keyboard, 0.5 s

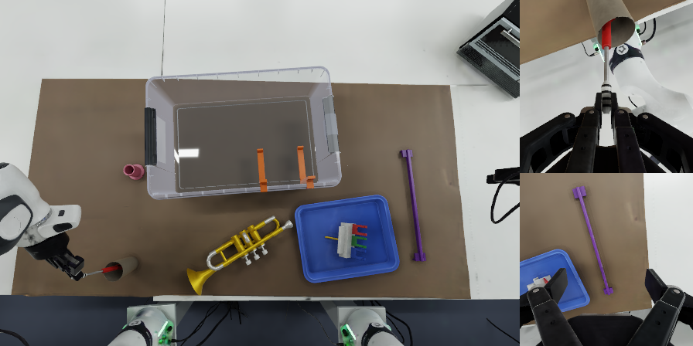R 609 588 52, 0 100 0, 98 0 -20, 89. L -485 684 -185, 6 68 -73, 94 -29 -19, 12. Camera 891, 1 99 13, 100 -1 0

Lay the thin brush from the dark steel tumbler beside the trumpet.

L> a12 r49 w31 i5 e1 j19 x12
